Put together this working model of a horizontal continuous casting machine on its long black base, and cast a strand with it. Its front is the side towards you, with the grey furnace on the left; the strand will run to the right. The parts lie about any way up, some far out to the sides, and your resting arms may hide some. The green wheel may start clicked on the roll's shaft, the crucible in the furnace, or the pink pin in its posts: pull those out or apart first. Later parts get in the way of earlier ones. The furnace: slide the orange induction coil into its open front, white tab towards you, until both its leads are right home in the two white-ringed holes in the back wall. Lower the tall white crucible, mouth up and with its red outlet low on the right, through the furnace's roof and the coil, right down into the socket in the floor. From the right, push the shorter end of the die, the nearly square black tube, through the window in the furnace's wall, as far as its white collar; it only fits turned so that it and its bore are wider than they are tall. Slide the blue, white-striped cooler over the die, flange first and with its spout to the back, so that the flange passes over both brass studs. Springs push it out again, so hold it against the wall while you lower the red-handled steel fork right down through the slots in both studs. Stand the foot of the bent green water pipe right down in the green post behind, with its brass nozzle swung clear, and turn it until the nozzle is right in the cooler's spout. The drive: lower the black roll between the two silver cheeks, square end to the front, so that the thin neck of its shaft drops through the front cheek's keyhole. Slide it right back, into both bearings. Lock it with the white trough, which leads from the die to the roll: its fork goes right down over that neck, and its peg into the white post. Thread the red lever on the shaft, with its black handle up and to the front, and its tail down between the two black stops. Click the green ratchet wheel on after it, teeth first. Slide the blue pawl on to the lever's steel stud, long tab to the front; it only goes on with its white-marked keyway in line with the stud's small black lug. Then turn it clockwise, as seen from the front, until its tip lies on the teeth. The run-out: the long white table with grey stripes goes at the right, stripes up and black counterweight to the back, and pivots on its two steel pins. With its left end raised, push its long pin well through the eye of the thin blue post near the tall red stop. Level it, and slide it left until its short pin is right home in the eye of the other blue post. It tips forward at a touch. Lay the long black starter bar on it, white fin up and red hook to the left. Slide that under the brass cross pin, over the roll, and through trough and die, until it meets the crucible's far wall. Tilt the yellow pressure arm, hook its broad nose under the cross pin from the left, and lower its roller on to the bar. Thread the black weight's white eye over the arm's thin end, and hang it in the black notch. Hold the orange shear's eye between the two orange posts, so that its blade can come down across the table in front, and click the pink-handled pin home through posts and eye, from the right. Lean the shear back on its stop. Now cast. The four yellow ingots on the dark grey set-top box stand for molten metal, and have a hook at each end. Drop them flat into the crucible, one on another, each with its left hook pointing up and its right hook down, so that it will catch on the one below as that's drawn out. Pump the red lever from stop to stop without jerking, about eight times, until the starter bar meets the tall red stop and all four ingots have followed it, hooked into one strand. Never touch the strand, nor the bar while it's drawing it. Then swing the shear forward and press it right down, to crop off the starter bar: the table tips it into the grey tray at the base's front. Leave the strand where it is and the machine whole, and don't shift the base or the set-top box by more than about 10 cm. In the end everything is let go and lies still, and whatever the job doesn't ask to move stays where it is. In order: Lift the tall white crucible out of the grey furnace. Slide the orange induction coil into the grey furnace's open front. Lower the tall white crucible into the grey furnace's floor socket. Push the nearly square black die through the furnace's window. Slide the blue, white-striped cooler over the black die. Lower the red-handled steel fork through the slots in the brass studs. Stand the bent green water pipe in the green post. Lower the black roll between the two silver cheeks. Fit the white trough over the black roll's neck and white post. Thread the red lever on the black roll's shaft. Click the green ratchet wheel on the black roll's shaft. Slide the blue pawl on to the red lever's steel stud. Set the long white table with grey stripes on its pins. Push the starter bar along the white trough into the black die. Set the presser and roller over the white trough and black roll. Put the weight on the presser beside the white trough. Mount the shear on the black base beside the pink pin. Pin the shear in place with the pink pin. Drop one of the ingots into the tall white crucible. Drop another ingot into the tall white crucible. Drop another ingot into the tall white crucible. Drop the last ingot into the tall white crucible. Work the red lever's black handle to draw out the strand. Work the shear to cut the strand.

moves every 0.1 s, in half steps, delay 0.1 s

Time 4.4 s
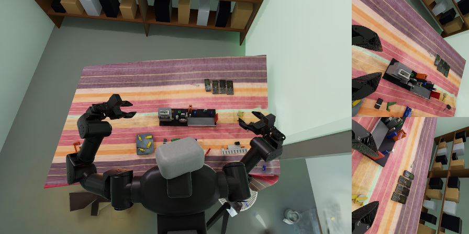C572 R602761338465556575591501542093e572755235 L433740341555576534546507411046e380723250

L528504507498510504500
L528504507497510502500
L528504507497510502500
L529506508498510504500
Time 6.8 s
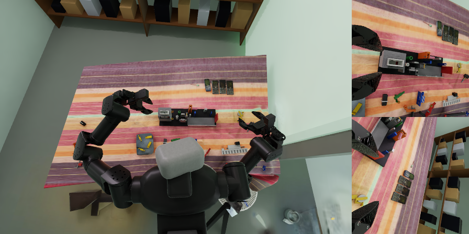C572 R602761338465556575591501542093e572755235 L458757347552585506507502400046e387718272

L510514503
L507512502498504501500
L507510502
L505510504500504503500
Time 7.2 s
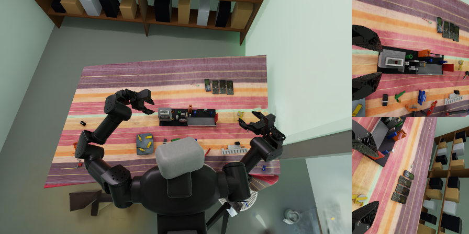C572 R602761338465556575591501542093e572755235 L460759348552585503504501400046e389719274

L505510504
L506510501498504501500
L504508502e499490508
L505508504498502501500e499490508
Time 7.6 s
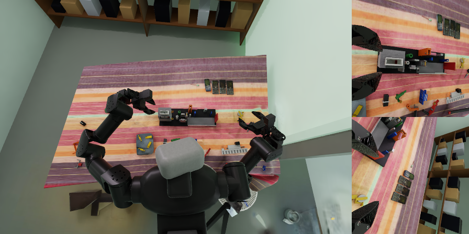C572 R602761338465556575591501542093e572755235 L461761348551586501501501400046e390719275

L502508503500504503500
L504510502
L504510502
L504510502498502501500
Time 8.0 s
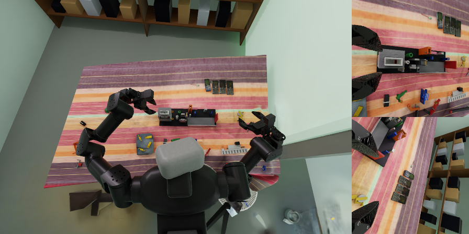C572 R602761338465556575591501542093e572755235 L462762348551586500499500400046e390718276

L506510501498504501500
L504508502
L501504502
hold
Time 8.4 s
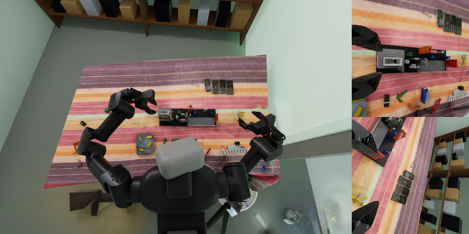C572 R602761338465556575591501542093e572755235 L463764349550586499498500400046e391718277

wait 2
L506512501
L511522502
L516528498
L516528498
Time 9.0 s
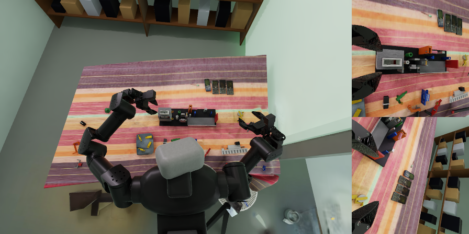C572 R602761338465556575591501542093e572755235 L465766349550586499498500400046e392719277

L516528498
L510522497
L510522497
L512524499
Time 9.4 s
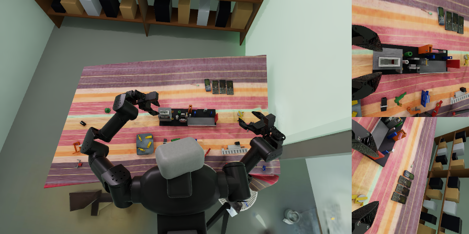C572 R602761338465556575591501542093e572755235 L467771349550586499498500400046e394721277

L513526498
L513524498498502501500
L512522499
L512520499
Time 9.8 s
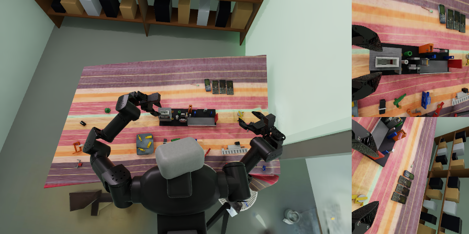C572 R602761338465556575591501542093e572755235 L470775349550587498497500400046e395723278

L507516500
L506516498
L507516500
L507516500
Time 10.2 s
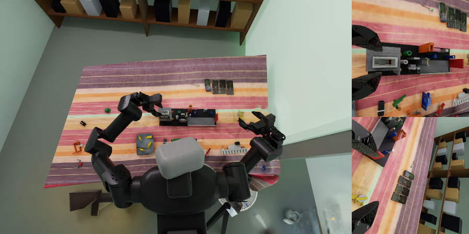C572 R602761338465556575591501542093e572755235 L471778349550587498497500400046e397724278

L506514498
L506512498
L506512498
L506512498
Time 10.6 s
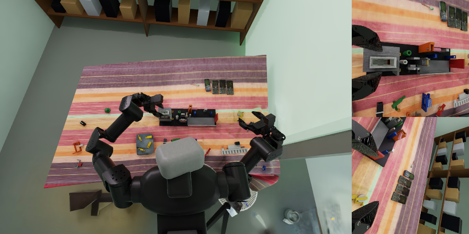C572 R602761338465556575591501542093e572755235 L473780349550587498497500400046e398725278

L503512498
L502508499
L502508499
L504508499
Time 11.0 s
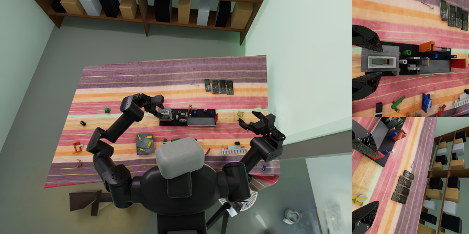C572 R602761338465556575591501542093e572755235 L473782349550587498497500400046e398726278

L506510498
L504512499
L502510499
L503508498
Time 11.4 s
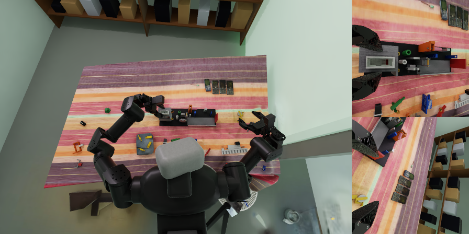C572 R602761338465556575591501542093e572755235 L474783349550587498497500400046e399726278

L504510499
L504510499
L502506499498500501460
L500502497500500500460
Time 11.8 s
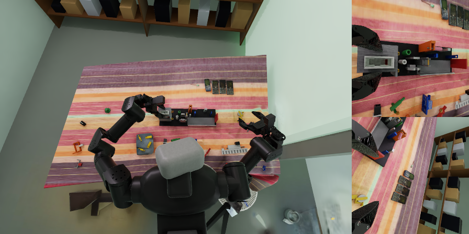C572 R602761338465556575591501542093e572755235 L475784349550587498497500400041e400727278

L500500500500500500463
L498500501500500500474
L498500501500500500474
L498500501500498500474
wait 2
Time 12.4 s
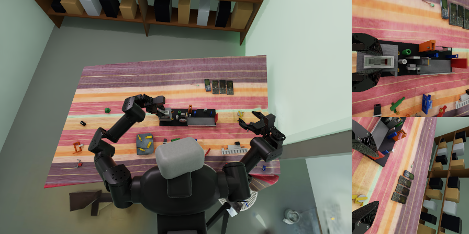C572 R602761338465556575591501542093e572755235 L475785348550587498497499400027e400727278

hold
hold
L500490500
L502480499
L503470500
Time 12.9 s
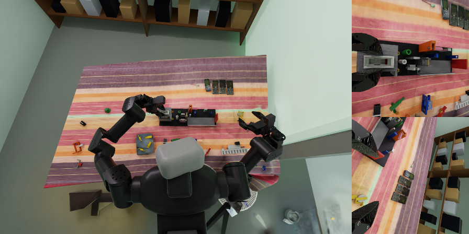C572 R602761338465556575591501542093e572755235 L475784348549587498498499400027e400727278

L501466502
L501466502
L502466499
L503464500
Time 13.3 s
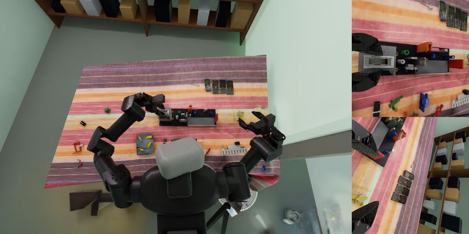C572 R602761338465556575591501542093e572755235 L475779348549587498498499400027e399725279

L503466500
L502466499
L500464500
L500466500
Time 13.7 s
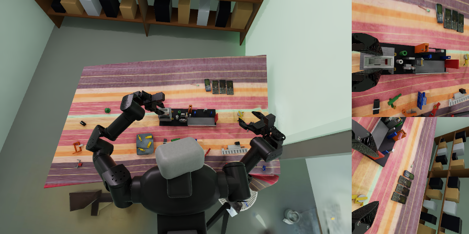C572 R602761338465556575591501542093e572755235 L475773348549587498498499400027e399723280

L503466500
L503466500
L503464500
L500466500
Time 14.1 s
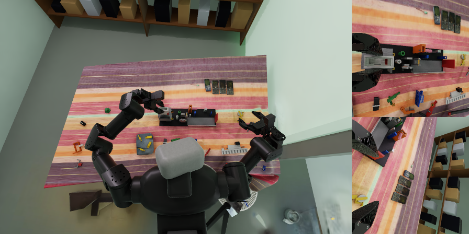C572 R602761338465556575591501542093e572755235 L475767348549587498498499400027e398721282

L500480500
L500490500
L502496499
L502496499
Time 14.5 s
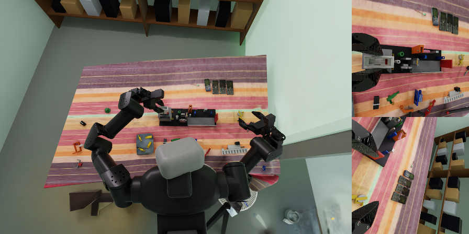C572 R602761338465556575591501542093e572755235 L475764349549587498498499400027e398720282

L502496499
L502498499
L502498499
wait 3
L489498496
L478498494502498499490
L471500495
L470502493500496500490
L470500493
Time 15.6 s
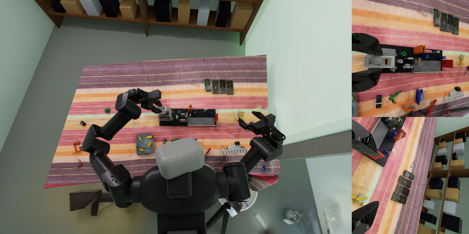C572 R602761338465556575591501542093e572755235 L471763348550587499499500400027e395719280

L471500495500496500490
L471500495501496502490
L471502495501496502490
L470500493
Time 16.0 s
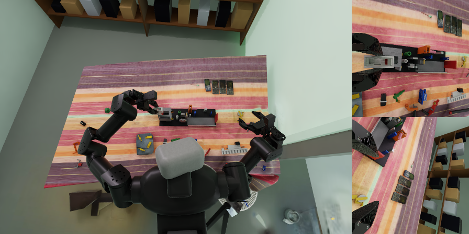C572 R602761338465556575591501542093e572755235 L465763346549587501501500400027e391719277

L470500493500496500490
L471500495
L471502495500496500490
L470502493
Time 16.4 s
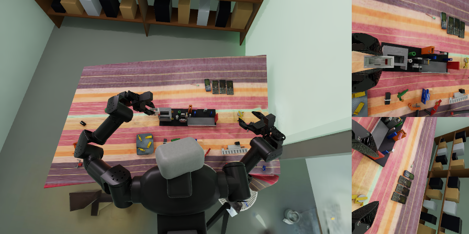C572 R602761338465556575591501542093e572755235 L459763345549587502504500400027e388718273

L479500496500496500490
L480506497
L478510494
L472514493500498500490
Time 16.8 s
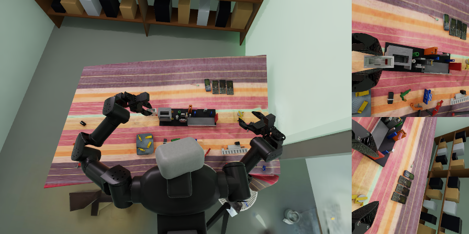C572 R602761338465556575591501542093e572755235 L455764344549587503505500400027e385717270

L471516495500496500490
L471516495
L471516495498496501490
L475512497
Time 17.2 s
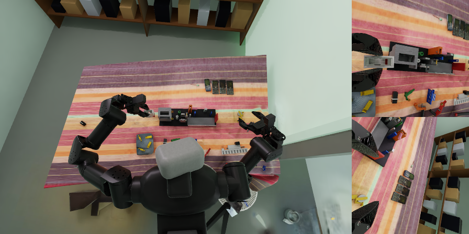C572 R602761338465556575591501542093e572755235 L450767343549587503507500400027e383717266

L480518497
L484524499500498500490
L485530497
L485530497500496500490
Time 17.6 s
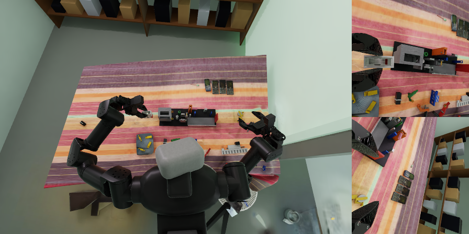C572 R602761338465556575591501542093e572755235 L446770343549587504508500400027e381717264

L484530495
L484528495
L483528498498496501490
L489520498
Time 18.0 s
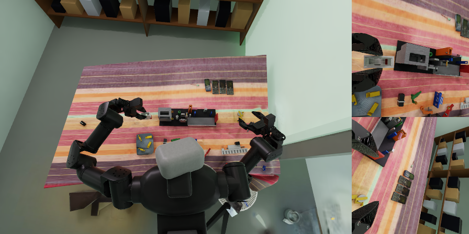C572 R602761338465556575591501542093e572755235 L444776342549587505510500400027e381718261

L490520497
L488526497
L485530497
L485530497500496500490
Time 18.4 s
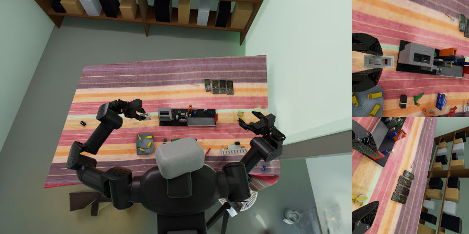C572 R602761338465556575591501542093e572755235 L442780342549587505510500401027e381719260

L485530497
L486530495
L485530497
L489520498
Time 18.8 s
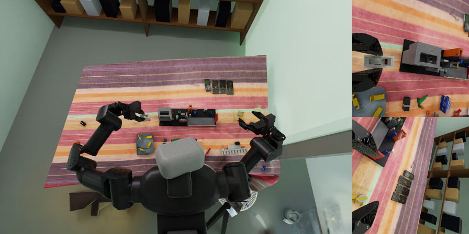C572 R602761338465556575591501542093e572755235 L440785341549587506512500401027e380720258

L490522497498498501490
L493526498
L495532496
L495528496
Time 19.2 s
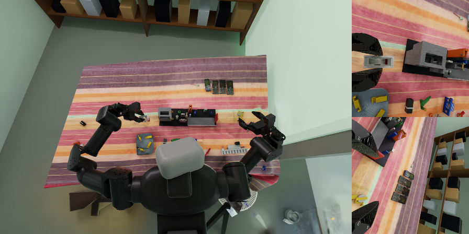C572 R602761338465556575591501542093e572755235 L438790341549587506513500401027e381721257

L495526496500498500490
L495524496e507516492
L496520498e508516494
L497514500
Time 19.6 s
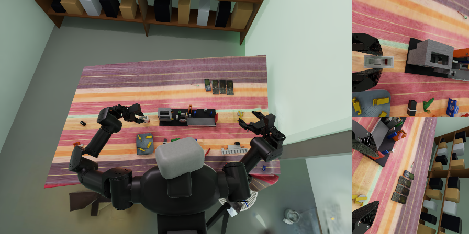C572 R602761338465556575591501542093e572755235 L437794341549587506513500401027e381722256

L497512500
L497514500
L500514500
L499516498
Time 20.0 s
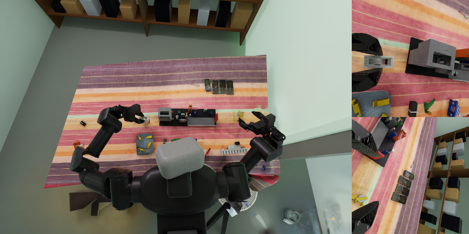C572 R602761338465556575591501542093e572755235 L437796341549587507513500401027e382724256

L500514497
L499514498
L499514498
L499514498
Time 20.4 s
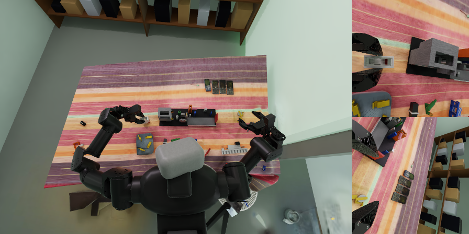C572 R602761338465556575591501542093e572755235 L437798341549587507513500401027e383724256

L500514497
L500514497
L499514498
L499514498
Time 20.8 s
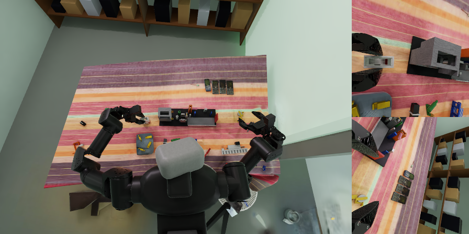C572 R602761338465556575591501542093e572755235 L437800341549587507513500401027e383725256

L499514498
L500512497
L500508497
L500504497
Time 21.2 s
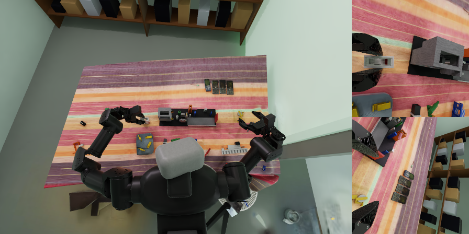C572 R602761338465556575591501542093e572755235 L437802341549587507514500401027e384726256

L499504498
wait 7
L500500500500500500516
L500500500500500500516
L500500500500500500514
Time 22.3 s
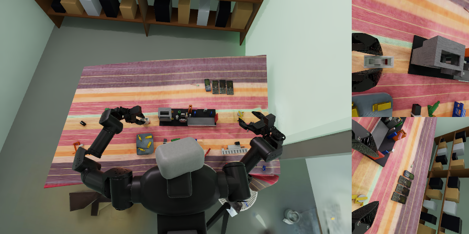C572 R602761338465556575591501542093e572755235 L437802341549587506513500401032e384726256

L500500500498500501507
hold
hold
hold
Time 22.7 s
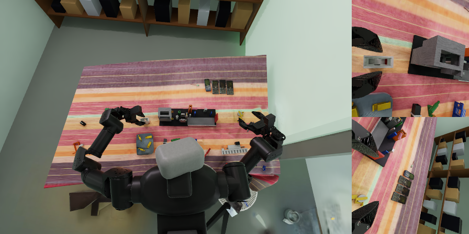C572 R602761338465556575591501542093e572755235 L437802341548587506513500401042e384726256

hold
L493490500
L489480498
L490478500
L490476500
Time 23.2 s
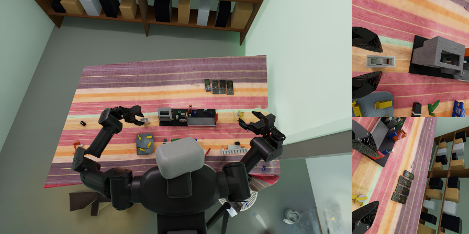C572 R602761338465556575591501542093e572755235 L436801340548588506513499401042e383725256

L487474500
L484472499
L484470499
L492480499
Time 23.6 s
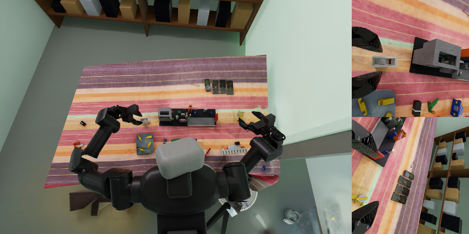C572 R602761338465556575591501542093e572755235 L433796340548587506513499401042e381722255

L492482499
L490478497
L484472499
L486470498
